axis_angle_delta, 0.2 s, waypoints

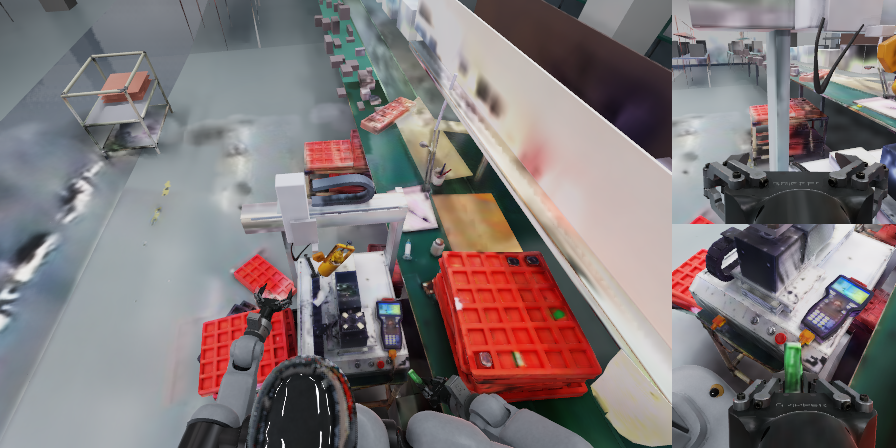R 223 -296 134, 46 38 -80, 66 -75 3, 22. L 540 215 192, 95 -16 -26, -17 -99 0, 102. Camera -61 -50 1282, 64 4 -76, 3 -100 -2

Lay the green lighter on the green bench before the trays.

right position: -6.1 -3.2 -1.3; rotation: 0.00 0.14 -0.99 8.1; gripper: 1.1
